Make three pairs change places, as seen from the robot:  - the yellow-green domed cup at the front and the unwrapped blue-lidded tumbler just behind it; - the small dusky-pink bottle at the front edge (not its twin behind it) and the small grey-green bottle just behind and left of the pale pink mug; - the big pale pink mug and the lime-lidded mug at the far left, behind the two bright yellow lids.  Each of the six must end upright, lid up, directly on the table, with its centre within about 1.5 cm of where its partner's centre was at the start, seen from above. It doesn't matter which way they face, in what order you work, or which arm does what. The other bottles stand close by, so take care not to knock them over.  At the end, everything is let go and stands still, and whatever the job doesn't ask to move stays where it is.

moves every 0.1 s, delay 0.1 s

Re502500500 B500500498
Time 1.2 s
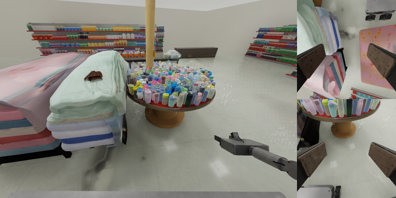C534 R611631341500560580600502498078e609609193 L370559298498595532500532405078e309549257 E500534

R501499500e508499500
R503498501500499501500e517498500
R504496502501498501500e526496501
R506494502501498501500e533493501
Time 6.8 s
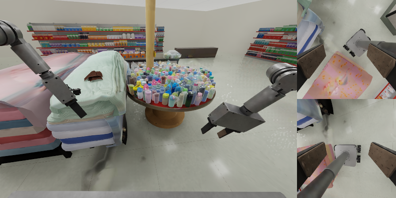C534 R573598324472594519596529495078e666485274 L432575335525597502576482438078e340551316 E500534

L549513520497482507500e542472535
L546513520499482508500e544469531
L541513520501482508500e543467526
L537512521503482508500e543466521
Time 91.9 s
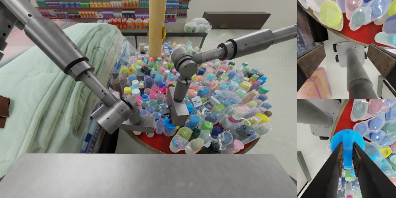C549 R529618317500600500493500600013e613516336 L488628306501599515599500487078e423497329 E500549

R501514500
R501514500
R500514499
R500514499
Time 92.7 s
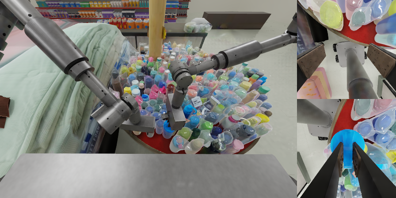C549 R529629317500600499494501600013e611522338 L488628306501599515599500487078e423497329 E500549

R500514500
R501514499
R500514499
R500514500
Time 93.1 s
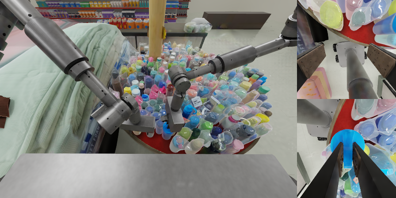C549 R530635317500600499494501600013e610525338 L488628306501599515599500487078e423497329 E500549

R500514500
R500509500
R500509499
R500512500
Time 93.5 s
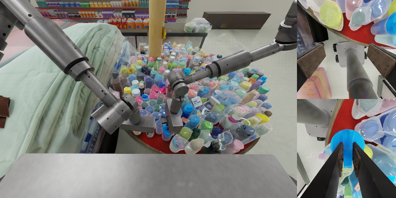C549 R529640317500600499494501600013e609528339 L488628306501599515599500487078e423497329 E500549

R500514500
R501514499
R500514499
R500514500
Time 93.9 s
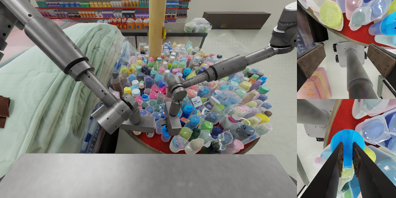C549 R530646317500600499494501600013e608531339 L488628306501599515599500487078e423497329 E500549

R500514500
R500508499
R500508499
R500512500
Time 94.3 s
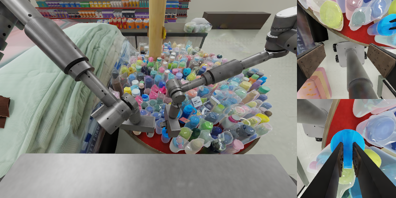C549 R529650317500600499494501600013e607534339 L488628306501599515599500487078e423497329 E500549

R500508500500501500523
R501502499500501500523
R500500500500500500507
R500501500
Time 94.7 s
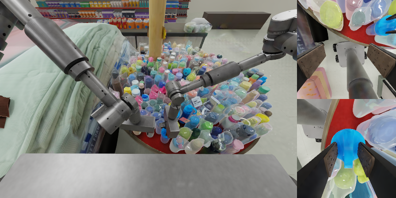C549 R529652316500600499495501600035e607535340 L488628306501599515599500487078e423497329 E500549

hold
hold
R500495500
R500490500
R500481501
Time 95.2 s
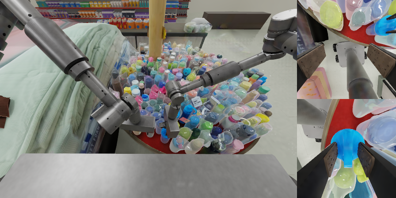C549 R529650316500600499495501600035e607533339 L488628306501599515599500487078e423497329 E500549

R500474500
R500463501
R500454501
R499451501
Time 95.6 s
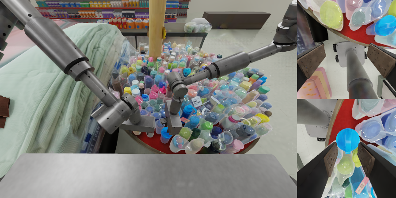C549 R529635316500600499495501600035e610525338 L488628306501599515599500487078e423497329 E500549

R499451501
R500473501
R500494501
hold
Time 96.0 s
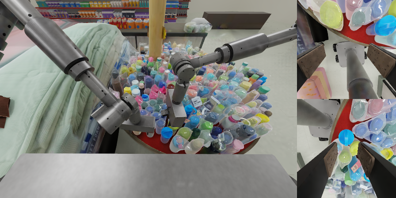C549 R529622317499600500495500600035e612517337 L488628306501599515599500487078e423497329 E500549

hold
hold
hold
hold
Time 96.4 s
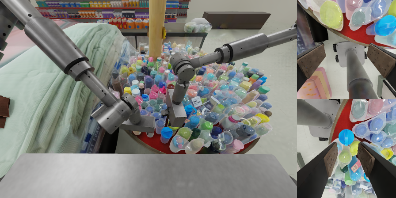C549 R529622317499600500495500600035e612517337 L488628306501599515599500487078e423497329 E500549

hold
hold
hold
hold
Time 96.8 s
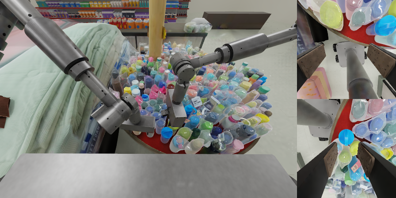C549 R529622317499600500495500600035e612517337 L488628306501599515599500487078e423497329 E500549

hold
hold
hold
hold
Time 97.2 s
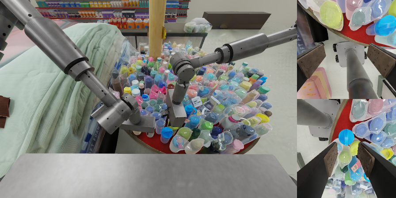C549 R529622317499600500495500600035e612517337 L488628306501599515599500487078e423497329 E500549

done
